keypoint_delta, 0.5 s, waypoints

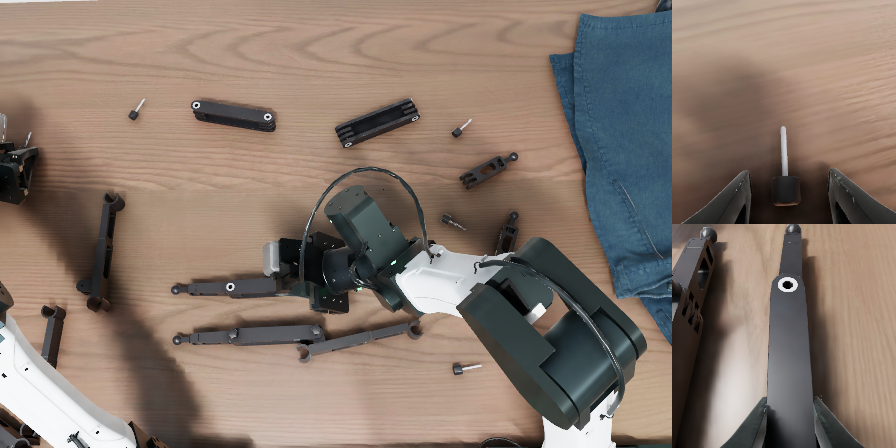R -93 879 226, -81 59 -4, -5 0 100, 19. L -508 894 443, 19 58 79, 97 -1 -23, 38. Camera 907, -2 94 34, 100 2 0

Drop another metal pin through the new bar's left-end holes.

R500500501501502509502502493 L498507499494500502502500499
